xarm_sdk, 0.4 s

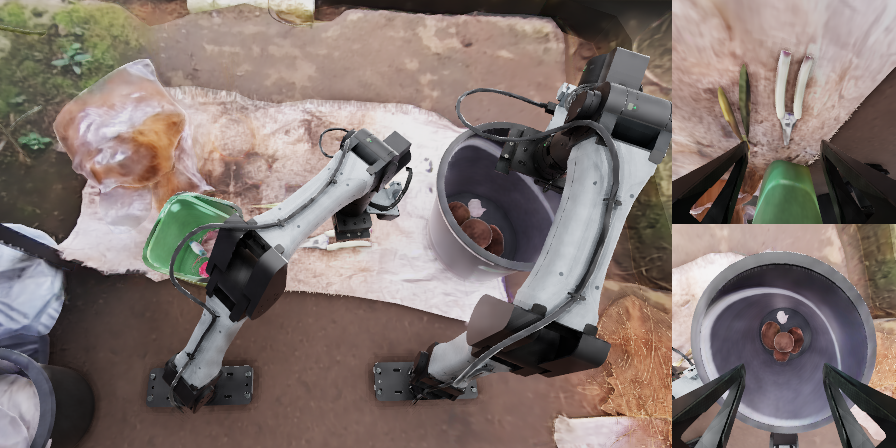R 314 -359 290, 26 -12 -96, -41 -91 1, 81. L 310 -59 101, -1 18 -98, -99 -17 -2, 77. Camera 22 -28 850, 35 -3 -94, -2 -100 2
right.set_servo_cartesian([314.0, -358.6, 290.3, 179.6, -16.5, -24.1])
right.set_gripper_position(703)
left.set_servo_cartesian([310.1, -58.5, 101.0, -178.9, 10.3, -80.3])
left.set_gripper_position(671)

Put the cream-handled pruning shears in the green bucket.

right.set_gripper_position(711)
left.set_servo_cartesian([309.9, -58.7, 95.2, -179.6, 13.4, -82.8])
left.set_gripper_position(674)
